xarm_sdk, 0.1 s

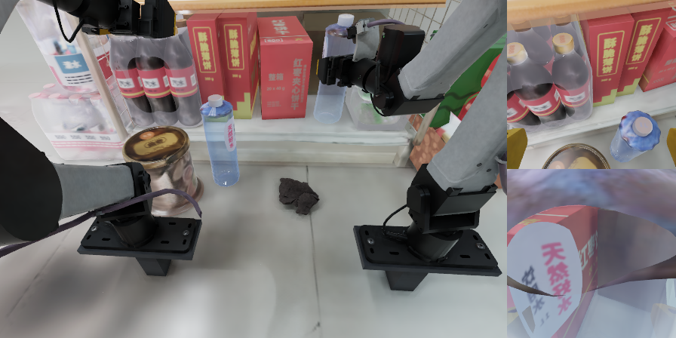R 398 -144 175, 92 39 -7, 39 -92 -1, 76. L 237 246 299, 84 -19 -50, -22 -98 0, 94. Camera -264 5 410, 74 8 -67, 8 -100 -4
right.set_servo_cartesian([398.1, -144.4, 175.2, -175.3, -86.2, 18.2])
right.set_gripper_position(687)
left.set_servo_cartesian([236.9, 245.8, 298.7, 179.5, -60.0, -12.2])
left.set_gripper_position(850)

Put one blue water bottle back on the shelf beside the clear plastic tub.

right.set_servo_cartesian([429.0, -143.3, 166.4, -177.8, -85.0, 19.5])
right.set_gripper_position(325)
left.set_servo_cartesian([236.9, 245.7, 298.7, 179.5, -60.0, -12.2])
left.set_gripper_position(848)
